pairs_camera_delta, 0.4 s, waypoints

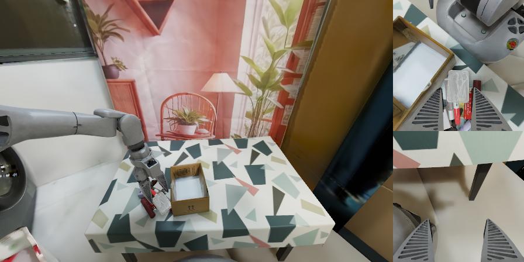R 396 603 614, 2 45 89, 100 -1 -2, 119. L -161 272 675, 22 89 40, -72 43 -55, 67. Base. Camera 661, -1 -85 -53

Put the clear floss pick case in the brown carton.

R: position x=+0 y=+0 z=+0 | L: position x=+1 y=+21 z=+4 rotation rx=-0.6 ry=-0.3 rz=+0.2 grip=+1
